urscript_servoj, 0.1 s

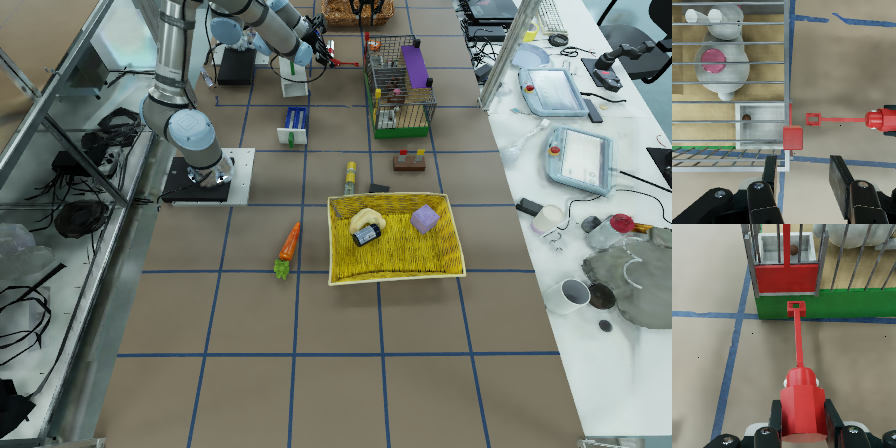R joints 142 -57 110 -172 -119 40, 406 159 85, 64 5 -77, 7 -100 -1, 31. L joints -90 -98 -101 -70 79 86, 537 195 228, 1 -20 -98, -100 -7 0, 40. Camera 428 -1120 979, 0 50 -87, 100 0 0
servoj([2.4770, -0.9997, 1.9197, -3.0097, -2.0772, 0.6942]) # right
rq_move(166) # right
servoj([-1.5670, -1.7095, -1.7603, -1.2214, 1.3749, 1.5080]) # left
rq_move(139) # left

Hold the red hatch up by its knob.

rq_move(254) # right
servoj([-1.5789, -1.7244, -1.7251, -1.2394, 1.3674, 1.4954]) # left
rq_move(138) # left
